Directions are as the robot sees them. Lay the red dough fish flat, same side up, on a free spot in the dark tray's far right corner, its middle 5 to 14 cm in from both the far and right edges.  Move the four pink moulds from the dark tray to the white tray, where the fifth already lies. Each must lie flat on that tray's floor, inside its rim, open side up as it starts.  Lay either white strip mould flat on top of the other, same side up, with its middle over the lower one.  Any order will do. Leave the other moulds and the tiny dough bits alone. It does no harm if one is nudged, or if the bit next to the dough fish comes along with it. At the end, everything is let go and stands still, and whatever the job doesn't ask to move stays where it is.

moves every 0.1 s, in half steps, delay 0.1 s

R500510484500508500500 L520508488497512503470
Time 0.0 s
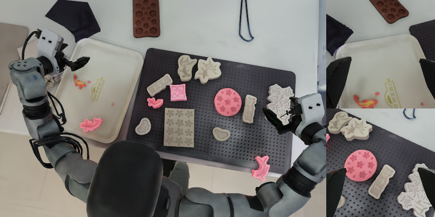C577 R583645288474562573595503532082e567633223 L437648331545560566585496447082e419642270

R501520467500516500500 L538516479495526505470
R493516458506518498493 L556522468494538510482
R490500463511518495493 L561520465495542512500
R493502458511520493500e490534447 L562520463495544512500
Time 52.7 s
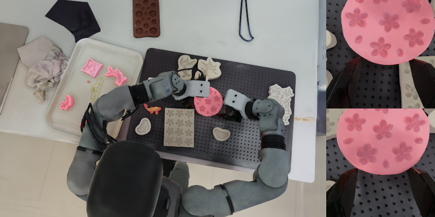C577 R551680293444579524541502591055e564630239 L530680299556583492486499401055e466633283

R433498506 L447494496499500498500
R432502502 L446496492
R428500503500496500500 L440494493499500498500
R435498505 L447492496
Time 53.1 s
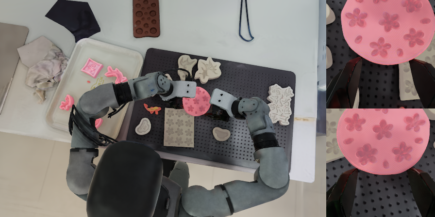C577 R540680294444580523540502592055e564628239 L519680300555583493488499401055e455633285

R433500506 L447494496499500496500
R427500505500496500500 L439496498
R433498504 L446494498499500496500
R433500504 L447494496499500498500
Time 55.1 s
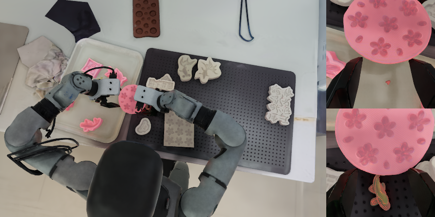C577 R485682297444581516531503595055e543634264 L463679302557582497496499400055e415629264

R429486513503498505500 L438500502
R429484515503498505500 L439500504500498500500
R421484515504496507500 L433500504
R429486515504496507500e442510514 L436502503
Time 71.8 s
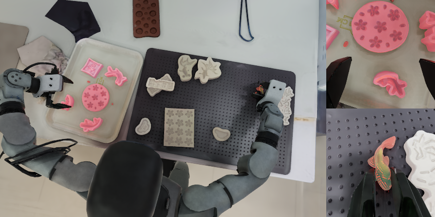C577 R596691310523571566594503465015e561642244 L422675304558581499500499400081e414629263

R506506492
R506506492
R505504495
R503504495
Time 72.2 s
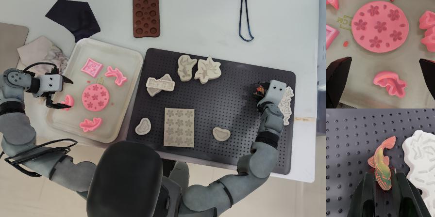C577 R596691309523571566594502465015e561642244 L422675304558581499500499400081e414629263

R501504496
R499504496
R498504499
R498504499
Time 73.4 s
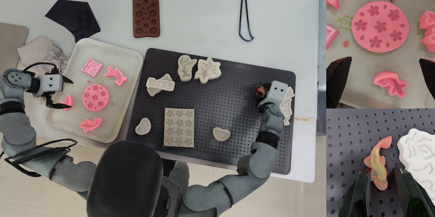C577 R598691308526571565593500463026e561642244 L422675304558581499500499400081e414629263

R493500504
R493500504
R495500503
R495486503
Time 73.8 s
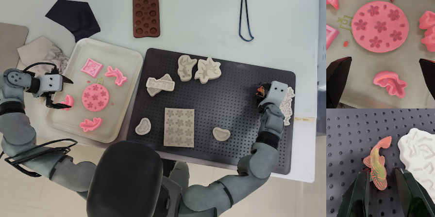C577 R598691308526571565593500463027e561642244 L422675304558581499500499400081e414629263

R495472503
R494452502
R497436505
R493416498508498498500
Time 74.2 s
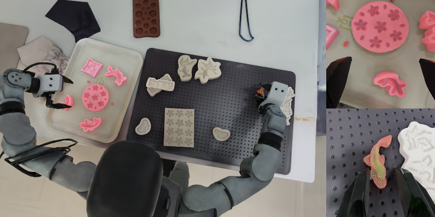C577 R597690306524575562593500463027e563639241 L422675304558581499500499400081e414629263

R486406487510498499500
R475406469510498499500
R465412462511496501500
R469434484513496501500
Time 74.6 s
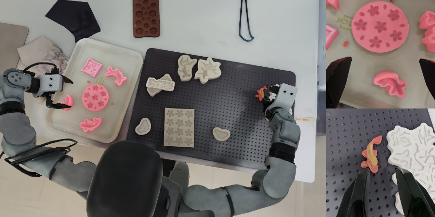C577 R596678298526576560593499462027e566633233 L422675304558581499500499400081e414629263

R478452510515496500500
R488468524515498500500
R503470518512500497500
R505470517512500497500
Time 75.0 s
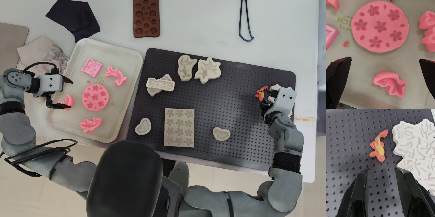C577 R592675296523576561593501464027e567629228 L422675304558581499500499400081e414629263

R507472517511500495500
R507478512509502495500
R505484509508500498500
R501492504
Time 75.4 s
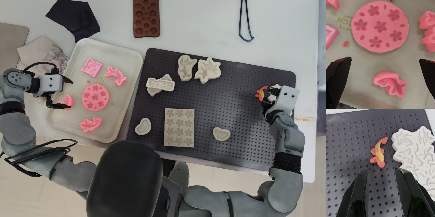C577 R593672297524573564593501464027e567629228 L422675304558581499500499400081e414629263

R501496502
hold
hold
hold
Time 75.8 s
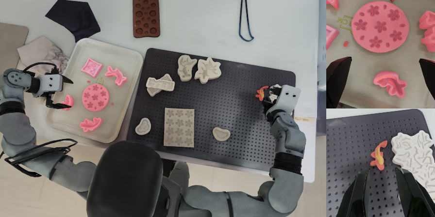C577 R593671298524572565593501464027e567628228 L422675304558581499500499400081e414629263

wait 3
R500500500498500501540
R500500500500502500540
R502500499498502501540
R500502500500500500521
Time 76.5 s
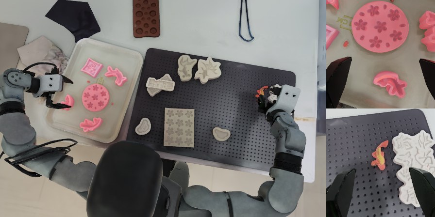C577 R593671298524572565593501464067e567628228 L422675304558581499500499400081e414629263

R500500500500500500509
hold
hold
hold
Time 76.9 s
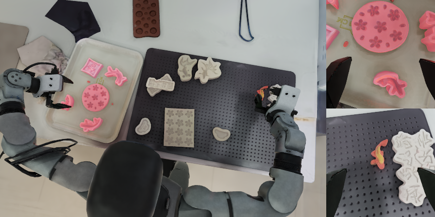C577 R593672298524572565593501464081e567628228 L422675304558581499500499400081e414629263

hold
hold
hold
hold
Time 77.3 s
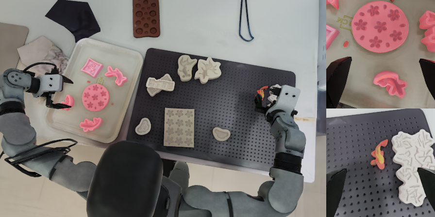C577 R593672298524572565593501464081e567628228 L422675304558581499500499400081e414629263

hold
hold
hold
hold
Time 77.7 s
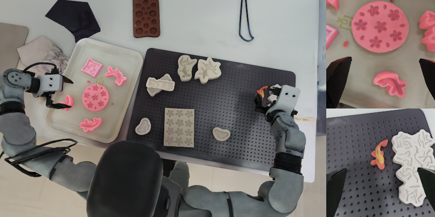C577 R593672298524572565593501464081e567628228 L422675304558581499500499400081e414629263

hold
hold
hold
hold
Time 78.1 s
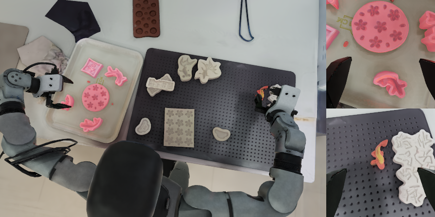C577 R593672298524572565593501464081e567628228 L422675304558581499500499400081e414629263

done
